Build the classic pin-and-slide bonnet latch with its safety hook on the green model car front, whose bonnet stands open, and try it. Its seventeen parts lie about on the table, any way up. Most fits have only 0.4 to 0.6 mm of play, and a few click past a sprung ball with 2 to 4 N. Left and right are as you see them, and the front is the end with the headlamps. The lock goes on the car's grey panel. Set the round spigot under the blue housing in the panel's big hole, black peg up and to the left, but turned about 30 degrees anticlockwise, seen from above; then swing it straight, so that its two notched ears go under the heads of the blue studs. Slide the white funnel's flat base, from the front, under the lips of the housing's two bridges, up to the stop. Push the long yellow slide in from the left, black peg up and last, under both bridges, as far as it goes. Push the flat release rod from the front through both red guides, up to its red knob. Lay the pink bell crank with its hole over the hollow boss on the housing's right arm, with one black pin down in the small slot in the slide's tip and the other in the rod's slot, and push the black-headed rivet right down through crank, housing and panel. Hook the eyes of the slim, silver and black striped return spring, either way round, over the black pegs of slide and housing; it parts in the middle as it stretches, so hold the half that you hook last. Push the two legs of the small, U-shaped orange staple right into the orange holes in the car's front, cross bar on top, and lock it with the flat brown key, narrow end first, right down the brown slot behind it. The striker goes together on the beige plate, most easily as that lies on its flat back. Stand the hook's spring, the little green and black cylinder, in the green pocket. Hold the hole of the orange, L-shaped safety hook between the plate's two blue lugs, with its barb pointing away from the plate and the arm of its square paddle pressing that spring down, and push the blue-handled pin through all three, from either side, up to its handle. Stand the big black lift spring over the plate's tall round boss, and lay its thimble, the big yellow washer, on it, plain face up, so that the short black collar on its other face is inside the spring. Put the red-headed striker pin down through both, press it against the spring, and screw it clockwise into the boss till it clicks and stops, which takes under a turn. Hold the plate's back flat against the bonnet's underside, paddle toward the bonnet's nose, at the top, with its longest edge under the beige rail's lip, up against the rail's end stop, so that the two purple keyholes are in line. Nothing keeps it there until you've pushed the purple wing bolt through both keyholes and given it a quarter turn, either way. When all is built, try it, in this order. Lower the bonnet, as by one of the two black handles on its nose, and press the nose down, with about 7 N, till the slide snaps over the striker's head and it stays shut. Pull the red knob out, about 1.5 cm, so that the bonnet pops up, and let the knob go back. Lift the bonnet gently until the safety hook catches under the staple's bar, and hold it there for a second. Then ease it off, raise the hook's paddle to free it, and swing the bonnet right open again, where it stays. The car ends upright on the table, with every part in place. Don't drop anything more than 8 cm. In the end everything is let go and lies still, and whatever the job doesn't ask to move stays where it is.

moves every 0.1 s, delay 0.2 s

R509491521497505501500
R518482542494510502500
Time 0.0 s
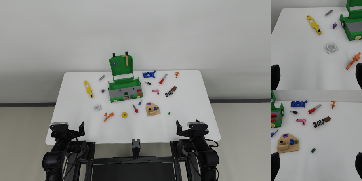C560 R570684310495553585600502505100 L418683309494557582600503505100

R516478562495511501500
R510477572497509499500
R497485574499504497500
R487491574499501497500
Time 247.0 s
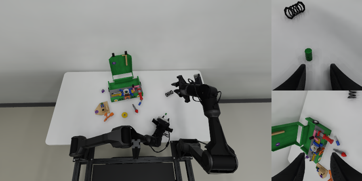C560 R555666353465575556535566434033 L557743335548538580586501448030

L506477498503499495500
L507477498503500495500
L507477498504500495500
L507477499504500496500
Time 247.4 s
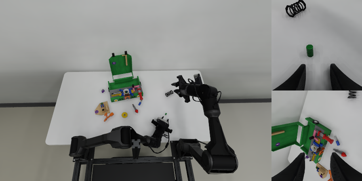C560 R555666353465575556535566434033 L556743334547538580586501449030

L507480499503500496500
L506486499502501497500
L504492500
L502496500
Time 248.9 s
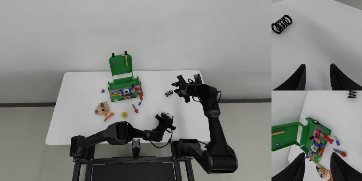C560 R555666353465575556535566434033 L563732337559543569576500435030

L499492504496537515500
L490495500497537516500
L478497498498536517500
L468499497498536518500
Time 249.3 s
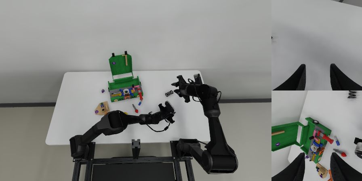C560 R555666353465575556535566434033 L566726343573556540547503412030

L462503496498533517500
L458508496497531517500
L472520494498523513500
L487530493498516509500
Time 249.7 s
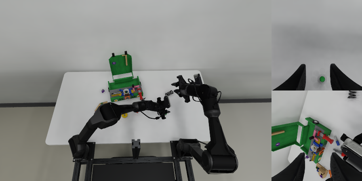C560 R555666353465575556535566434033 L556724343571569512510506401030

L498524493498509504500
L499518494498505503500
L499510496497503502500
L500504497497502501500
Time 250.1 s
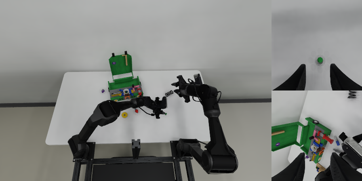C560 R555666353465575556535566434033 L551730343566575500493506400030

L499504497
L498506497
L498506498
L499504499
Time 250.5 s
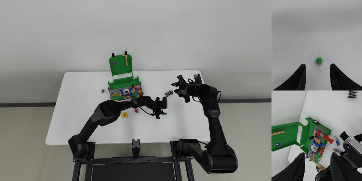C560 R555666353465575556535566434033 L552730342566575499492505400030

hold
hold
hold
hold
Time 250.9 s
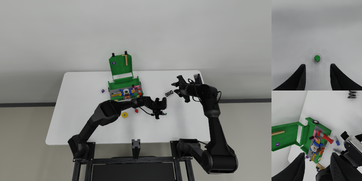C560 R555666353465575556535566434033 L551732342565576497491504400030

hold
L505506499
L510511499498501500500
L513515498497502500500
L512515495496502500500
L510512495497502501500
L509509495
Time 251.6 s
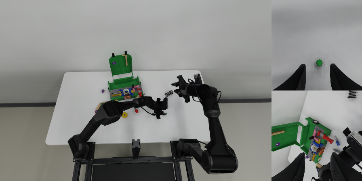C560 R555666353465575556535566434033 L554735343565576495490502401030

L508507496
L507506496
L506507496
L506507496
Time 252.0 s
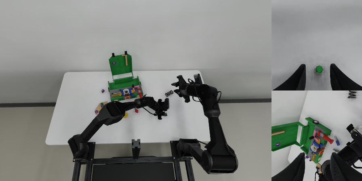C560 R555666353465575556535566434033 L557738342565576493490500401030

L507507496500500500500
L505505496
L503503496
L502501497
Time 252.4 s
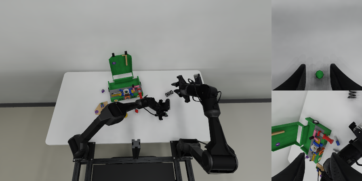C560 R555666353465575556535566434033 L558741342565576493489500401030

L502499497
L502500497500500500470
L501500498500500500470
L501500499500500500485
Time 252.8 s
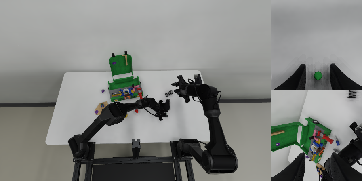C560 R555666353465575556535566434033 L558741341565576492489499401022

L500500500501500500492
L500500500501500500492
L500500501500500500492
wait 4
L499495501
L499490501
L500483501
L500475500
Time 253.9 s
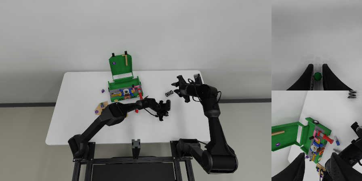C560 R555666353465575556535566434033 L559741341564576492489499401009

L496462502500497498492
L491453503499493497492
L475456507497484496492
L461463511496476495492
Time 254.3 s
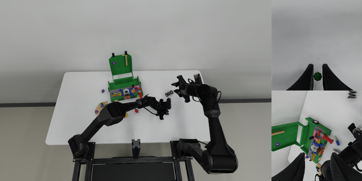C560 R555666353465575556535566434033 L558734341565576494491499400009

L446473514496470496492
L437478515496466496492
L432484515497467497492
L429488514498468498492
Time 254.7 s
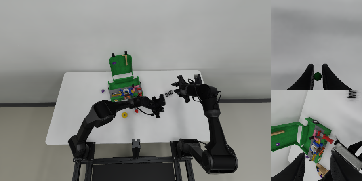C560 R555666353465575556535566434033 L545722343567574507515496401009

L429494512499469499492
L428498512500470500492
L427502513500470501492
L427504514500471501492
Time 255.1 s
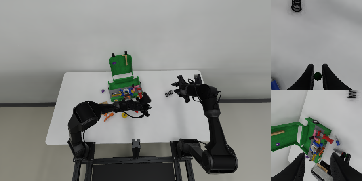C560 R555666353465575556535566434033 L523718347561573529549494413009

L427506515500470502492
L426507515500470502492
L425508517500469502492
L425508517500469503492
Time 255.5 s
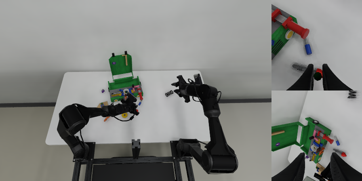C560 R555666353465575556535566434033 L500720350547575547574495433009

L427509520500467502492
L427509521500465502492
L428509522500465501492
L429509522500464501492
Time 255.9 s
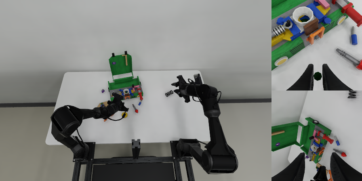C560 R555666353465575556535566434033 L476723357526576560593498463009

L429509519500464500492
L429511514499465501492
L436518507499469502492
L444523503499473502492
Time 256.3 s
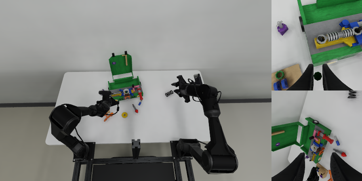C560 R555666353465575556535566434033 L454724366501575566600498501009

L463527499499483502492
L481528497499492501492
L492520497
L495511497
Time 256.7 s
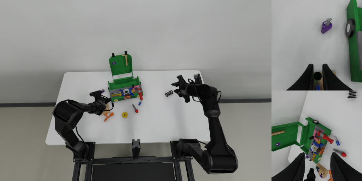C560 R555666353465575556535566434033 L439731368482576563595498530009

L495504497
L495502497
L495503496
L495503496
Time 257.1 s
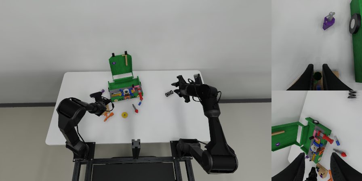C560 R555666353465575556535566434033 L439734368482576563595497530009

L496502497
L497501499
hold
hold
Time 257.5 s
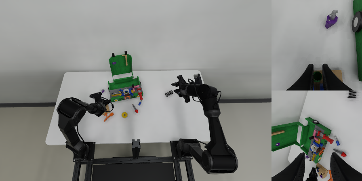C560 R555666353465575556535566434033 L438735367481576562595499530009

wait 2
L500502500498500499491
L500503500497500497491
L501504500495500495491
L503505500494501493491
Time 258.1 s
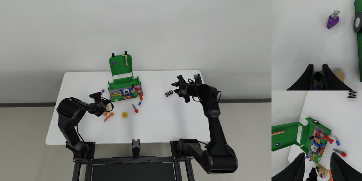C560 R555666353465575556535566434033 L437735367481576562595499531009

L505504502495501493491
L506502503496501492491
L506501504496500492491
L506500504496501492491
